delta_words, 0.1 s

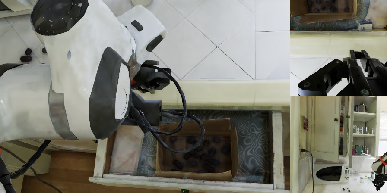R -168 640 237, 3 100 7, -99 3 11, 16. Camera 711, -25 92 31, 97 26 0

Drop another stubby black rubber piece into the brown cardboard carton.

R right 51 down 19 near 66 tipnear 2 ccw 2 tipleft 1 close 16
